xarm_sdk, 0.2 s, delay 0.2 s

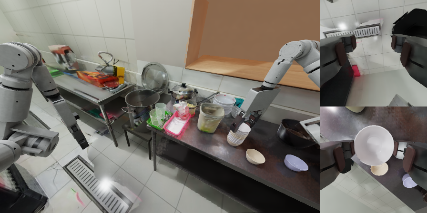R 532 -521 159, 0 0 -100, 23 -97 0, 101. L 443 440 151, -7 -3 -100, -66 -75 7, 102. Base. Camera 56 2 673, 81 -1 -59, -1 -100 1
right.set_servo_cartesian([532.2, -521.4, 158.8, 179.8, -0.1, 13.3])
right.set_gripper_position(850)
left.set_servo_cartesian([442.7, 439.8, 150.9, 176.2, 1.7, -41.2])
left.set_gripper_position(850)
base.move(0.0, 0.0, 0.0)

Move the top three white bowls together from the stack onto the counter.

right.set_servo_cartesian([532.4, -521.1, 144.7, 179.8, -0.2, 12.9])
right.set_gripper_position(689)
left.set_servo_cartesian([442.7, 439.7, 150.9, 176.2, 1.7, -41.2])
